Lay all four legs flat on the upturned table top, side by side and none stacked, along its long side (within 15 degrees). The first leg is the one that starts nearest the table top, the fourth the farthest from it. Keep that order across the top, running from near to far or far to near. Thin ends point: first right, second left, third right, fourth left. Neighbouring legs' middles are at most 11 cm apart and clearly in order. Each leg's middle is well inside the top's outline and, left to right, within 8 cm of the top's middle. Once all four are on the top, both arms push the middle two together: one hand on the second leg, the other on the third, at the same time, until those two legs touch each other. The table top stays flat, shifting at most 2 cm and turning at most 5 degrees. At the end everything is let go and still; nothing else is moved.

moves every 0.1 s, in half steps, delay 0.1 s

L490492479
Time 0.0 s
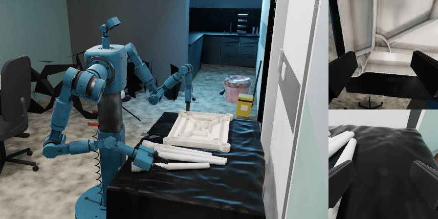C520 R504701595592538491489502401072e359682606 L547699799501600500488500401072e492673810

R497508494 L481484458498502500500
R495508494 L470478433494504503500
R498504498 L460474416492504503500
R498506498 L454480399492506503500
R498504496 L449490387490506503500
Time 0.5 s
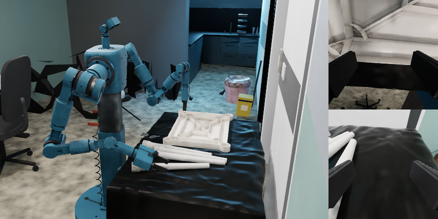C520 R504701595592538491489502401072e359682606 L538693783499600495486495401072e491674799

R498502498 L444500384488508503500
L442506386488508503500e469512443
L442508386491506505494e471512455
L443510390491508505494
L445508388488508503495
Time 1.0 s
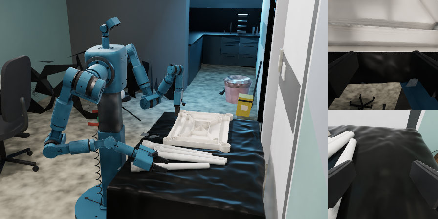C520 R504701595592538491489502401072e359682606 L523694752494599486482485403069e484676781

L442508386488506503500
L442508384488506503500e475506473
L441510386488506503500e484506486
L443510394490508503494
L443508388490508503494
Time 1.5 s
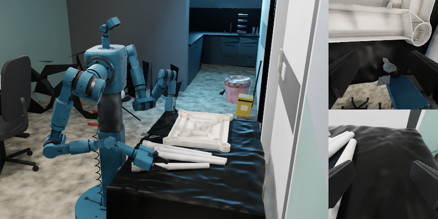C520 R504701595592538491489502401072e359682606 L507696722489596475478474406064e475678770

L441508388490506503495
L441508388488506503500e506496495
L451508403490506503500e516494500
L456508418492506501500
L466506435494506501500
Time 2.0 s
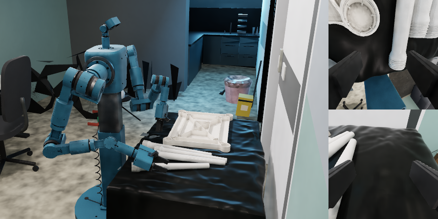C520 R504701595592538491489502401072e359682606 L492697693484593466475463410059e473677764

L474504451e518490500
L489502477e517494504
L500502496
hold
hold
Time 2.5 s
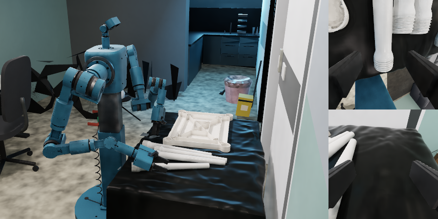C520 R504701595592538491489502401072e359682606 L487698684483592465474461412059e474676763

L499518492
L497534488
L494546485
L492556481e501512522
L492554483e501510522
L494552485
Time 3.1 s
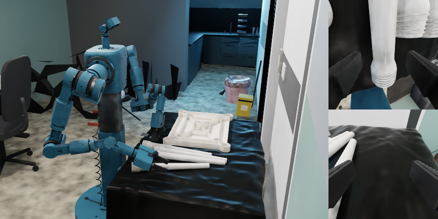C520 R504701595592538491489502401072e359682606 L486708680483592465474461412059e473678765

L494540485
L495528491
L497516494
L498508496
L500504496498500500460
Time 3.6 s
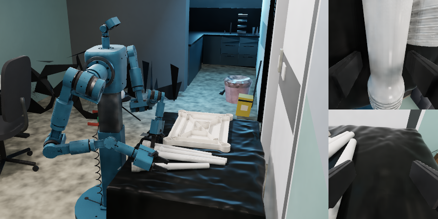C520 R504701595592538491489502401072e359682606 L485716678483592465474461411059e472679766

L500502498498500500460
L500502500500500498460
L500502500500500498462
L500502498500502500463
L500502500500502500463
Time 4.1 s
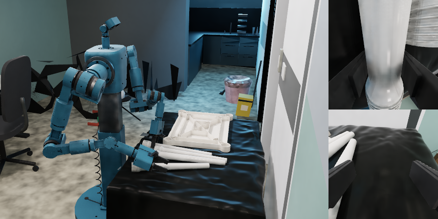C520 R504701595592538491489502401072e359682606 L485716677483592464474461412039e471679766

hold
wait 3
L500486502
L500474504
L503460508
L505450509
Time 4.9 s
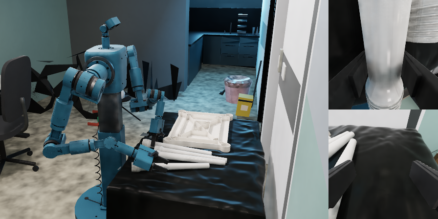C520 R504701595592538491489502401072e359682606 L485713679483592465473461412039e472679766

L505456507
L503464508
L502480504
L500494498
hold
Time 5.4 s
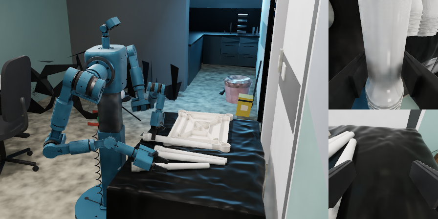C520 R504701595592538491489502401072e360682606 L486705680483592464473461412039e475676764

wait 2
R516494502512506503500 L514482502
R531484506525512503500 L529462505
R550470514537518504500e580536493 L548446513500502498490
R564466517547522507500e611546503 L563436521502506498490e579446507
R563462523549526506500 L580454545506520497490e602436532
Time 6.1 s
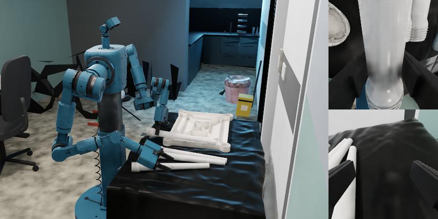C520 R511698596588546490477524406072e372687608 L493695683482592465472461412039e482671764

R556466528553530506500 L597476571511532495490
R542472535553532504500e604518562 L600490579513536492490
R530478537553534506500e589506554 L596496582511538493490
R517486542551534508500 L594498584511536491490e573434558
R507490545549536506500 L594498584511536491490e567434555
